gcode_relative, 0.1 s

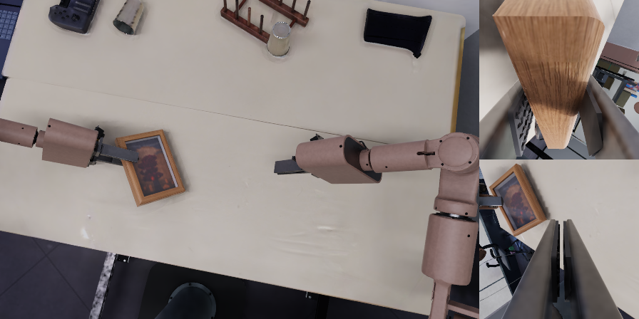R 535 -197 162, -11 71 -70, -4 -70 -71, 2. L 497 152 73, 3 -88 -47, 29 -44 85, 28. Camera 410 -137 895, 17 4 -99, 20 -98 -1

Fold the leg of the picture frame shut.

T1 G91 G1 X0.0 Y0.0 Z0.0 A0.0 B0.0 C0.0 S1.4
T2 G91 G1 X-1.1 Y0.2 Z-1.3 A-0.1 B0.1 C0.1 S0.0
